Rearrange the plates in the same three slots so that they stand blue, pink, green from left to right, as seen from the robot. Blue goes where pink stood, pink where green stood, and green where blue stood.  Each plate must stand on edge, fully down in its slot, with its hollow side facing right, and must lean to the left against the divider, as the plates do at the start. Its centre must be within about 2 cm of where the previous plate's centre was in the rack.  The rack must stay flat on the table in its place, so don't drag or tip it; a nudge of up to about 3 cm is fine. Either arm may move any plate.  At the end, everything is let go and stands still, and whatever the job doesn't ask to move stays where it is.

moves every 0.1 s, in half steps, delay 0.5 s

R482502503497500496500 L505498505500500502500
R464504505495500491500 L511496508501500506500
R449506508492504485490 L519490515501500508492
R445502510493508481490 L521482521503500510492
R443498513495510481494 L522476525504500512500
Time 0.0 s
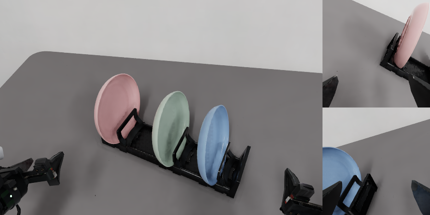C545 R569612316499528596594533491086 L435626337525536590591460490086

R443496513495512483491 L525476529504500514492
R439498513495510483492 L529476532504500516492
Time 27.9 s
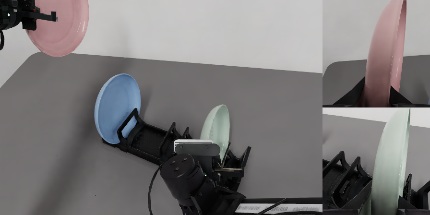C545 R524627343517538591598487487010 L432564390511539591598508485011

R502504498
R502504500
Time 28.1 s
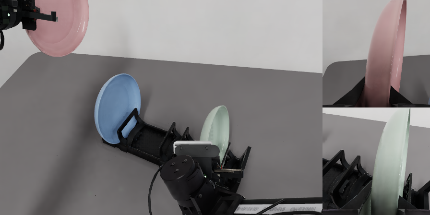C545 R524627343517538591598487487010 L432564390511539591598508485011

hold
hold
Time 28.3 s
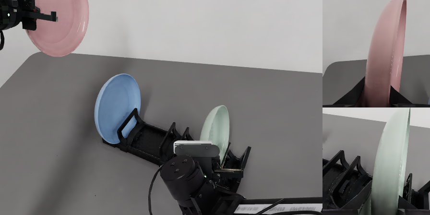C545 R524628343517538591598487487010 L432564390511539591598508485011

R498502498498500498508 L517506491
L536512484500500498491
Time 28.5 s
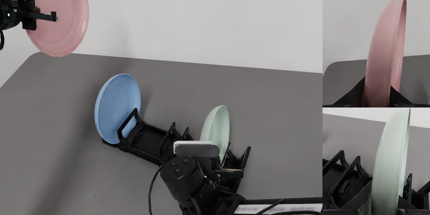C545 R524628343517538591598487487010 L432564390511539591598508485011

R500502500500500500515 L555520473499500496491
R502500500500500500515 L562522470501498494491
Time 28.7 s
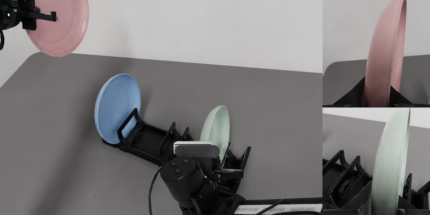C545 R524628343517538591598487487010 L432564390511539591598508485011

R500498498500500500509 L562522468501496494491
L541514480
R499494492500500502517 L539516478501496496491
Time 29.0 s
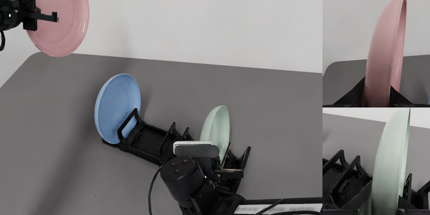C545 R524628343517538591598487487011 L433565389511539591598508485011

R498490486500500502517 L548522470
R497492480500500500510 L561526464501498494491
